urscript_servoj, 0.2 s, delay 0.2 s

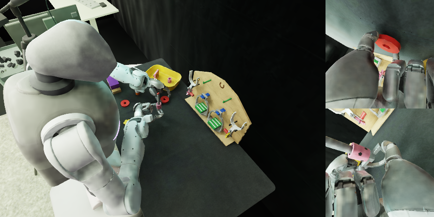R joints 20 -26 32 104 96 1 9, 407 38 99, 100 1 -7, 0 -100 -9, 65, tips -58 -60 202, -56 -139 201, -27 -79 96, -7 -82 91, 12 -87 82. L joints 57 -46 9 80 -90 -10 -14, 507 148 17, 10 -45 -89, 98 22 0, 52, tips -55 65 197, -57 132 198, -26 79 97, -7 82 92, 11 86 82. Camera 86 -554 926, 32 54 -78, 86 -51 0
servoj([0.3448, -0.4570, 0.5666, 1.8092, 1.6795, 0.0195, 0.1643]) # right
rq_move(82) # right
set_thumb([-0.058, -0.060, 0.202]) # right
set_index([-0.056, -0.139, 0.201]) # right
set_middle([-0.027, -0.079, 0.096]) # right
set_ring([-0.007, -0.082, 0.091]) # right
set_little([0.012, -0.087, 0.082]) # right
servoj([0.9981, -0.8107, 0.1539, 1.4036, -1.5623, -0.1716, -0.2476]) # left
rq_move(116) # left
set_thumb([-0.055, 0.065, 0.197]) # left
set_index([-0.057, 0.132, 0.198]) # left
set_middle([-0.026, 0.079, 0.097]) # left
set_ring([-0.007, 0.082, 0.092]) # left
set_little([0.011, 0.086, 0.082]) # left

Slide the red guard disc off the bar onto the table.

rq_move(198) # right
set_thumb([-0.058, -0.059, 0.202]) # right
set_index([-0.056, -0.138, 0.201]) # right
servoj([0.9867, -0.7929, 0.1501, 1.3709, -1.5679, -0.1929, -0.2275]) # left
rq_move(84) # left
